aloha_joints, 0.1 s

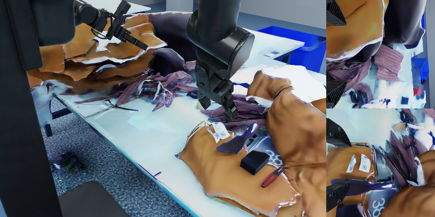R joints 1 -105 53 -124 -100 -1 -9, 297 -386 198, 44 20 -87, 10 -98 -18, 72. L joints 10 9 0 -125 4 55 -7, 479 223 214, 80 -13 -59, -16 -99 -1, 105. Camera -326 -849 657, 57 65 -51, 75 -66 0
[0.177, 0.154, 0.002, -2.188, 0.073, 0.967, -0.119, 1.00, 0.021, -1.838, 0.917, -2.167, -1.742, -0.016, -0.166, 0.68]

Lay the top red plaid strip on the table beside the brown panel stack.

[0.145, 0.120, -0.026, -2.183, 0.058, 1.027, -0.073, 0.93, 0.021, -1.842, 0.919, -2.170, -1.745, -0.019, -0.165, 0.69]
